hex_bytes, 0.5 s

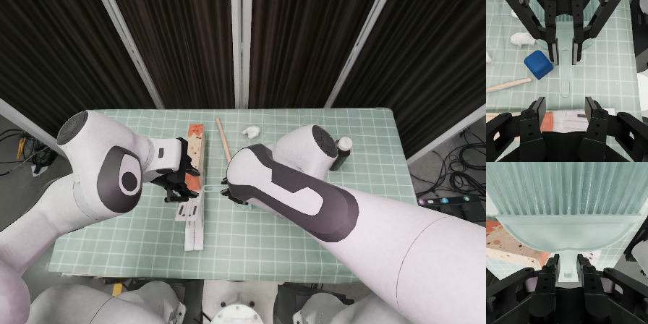R -39 706 215, -58 82 -2, 0 -2 -100, 21. L -126 677 215, 45 89 0, 0 0 -100, 48. Camera 915, 0 93 38, 100 -1 0

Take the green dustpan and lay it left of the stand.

7F87F38007FC804809FFF89980E9EB7FE8018076F7
